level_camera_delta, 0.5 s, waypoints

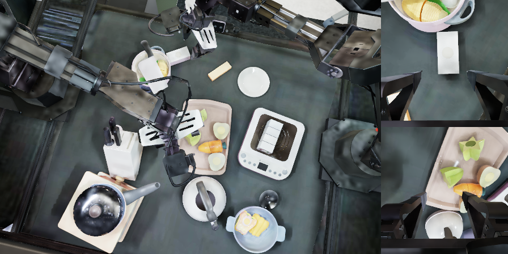R -27 659 100, 23 97 -11, 94 -20 26, 55. L -4 700 374, -36 92 -14, -32 2 95, 61. Camera 759, 0 98 18, 100 0 0

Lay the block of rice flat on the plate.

R500500500500500500499 L492491504501496503500
